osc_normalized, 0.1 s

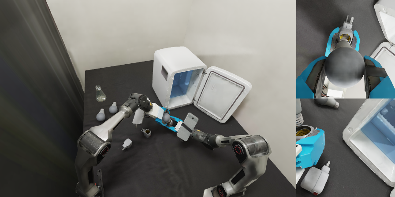R 417 -88 60, 71 59 -37, 69 -55 47, 35. L 374 -59 161, 27 -49 -83, 84 -30 45, 58. Camera -130 76 869, 68 -3 -73, -2 -100 3

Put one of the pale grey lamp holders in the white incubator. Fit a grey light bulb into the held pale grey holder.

[0.000, 0.000, 0.000, 0.000, 0.000, 0.000, 1.00, 0.016, -0.011, -0.033, 0.000, 0.000, 0.000, 0.28]
